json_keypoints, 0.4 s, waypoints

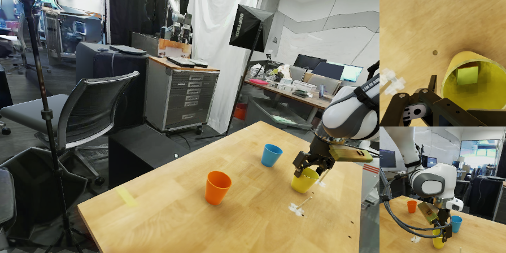R 523 -195 62, -2 0 -100, 42 91 -1, 88. Camera 374 538 452, 69 -57 -44, -56 -81 19
{"arm": {"points": [525.3, -194.2, 182.4, 500.5, -243.5, 63.0, 546.0, -145.7, 61.8]}}

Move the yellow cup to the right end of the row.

{"arm": {"points": [528.6, -193.8, 180.3, 505.9, -243.0, 60.4, 550.3, -144.6, 60.2]}}
